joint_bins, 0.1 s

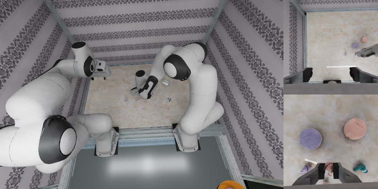R joints 26 27 12 -138 -22 164 82, 357 10 42, 0 0 -100, 35 -94 1, 15. L joints 0 -39 0 -158 1 121 46, 333 309 328, 2 1 -100, -2 -100 -1, 78. Camera -191 -2 981, 49 1 -87, -5 -100 -5

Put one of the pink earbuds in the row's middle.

126 126 127 123 134 131 134 37 128 128 128 128 128 128 128 255
